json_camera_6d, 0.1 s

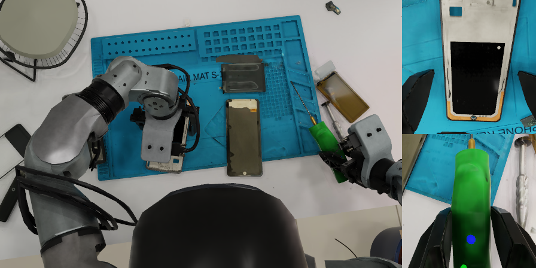R 242 32 682, -43 -29 85, 87 -37 32, 32. L -64 -9 713, -1 35 94, -99 -13 4, 82. Camera 730, 0 -18 -98
{"right": {"position": [0.242, 0.032, 0.682], "rotation": [-0.222, -0.885, -0.410, 0.873, -0.367, 0.321], "gripper": 0.032}, "left": {"position": [-0.064, -0.009, 0.713], "rotation": [-0.141, 0.928, -0.345, -0.990, -0.135, 0.041], "gripper": 0.082}}

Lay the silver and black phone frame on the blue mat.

{"right": {"position": [0.242, 0.032, 0.682], "rotation": [-0.220, -0.885, -0.409, 0.873, -0.366, 0.322], "gripper": 0.015}, "left": {"position": [-0.064, -0.008, 0.719], "rotation": [-0.145, 0.927, -0.346, -0.989, -0.141, 0.037], "gripper": 0.082}}
